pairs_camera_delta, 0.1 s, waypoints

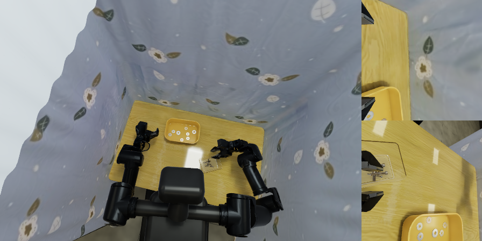R 213 218 1320, -68 38 63, -5 -88 48, 35. L -201 36 1321, 21 -55 81, 97 25 -8, 107. Camera 1420, 2 -34 -94

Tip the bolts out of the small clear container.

R: position x=-3 y=+0 z=+2 rotation rx=-0.5 ry=-0.8 rz=-2.8 grip=-1
